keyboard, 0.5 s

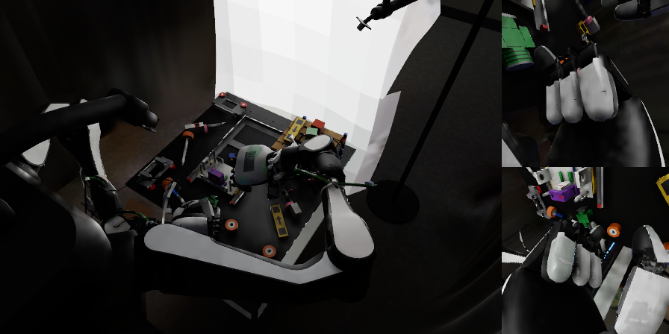R 20 795 585, -9 97 -23, 94 0 -34, 42, tips 36 104 71, 37 38 77, 23 74 6, 39 72 -7, 54 70 -19. L -121 872 587, 22 76 61, 94 -1 -33, 39, tips 35 -105 75, 36 -41 78, 19 -74 13, 34 -73 -1, 49 -73 -14. Camera 899, 0 77 64, 100 0 0

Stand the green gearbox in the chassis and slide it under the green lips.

R> z7 L> d1 f9 w3 x39 thumb 1 7 -2 index 0 -7 -2
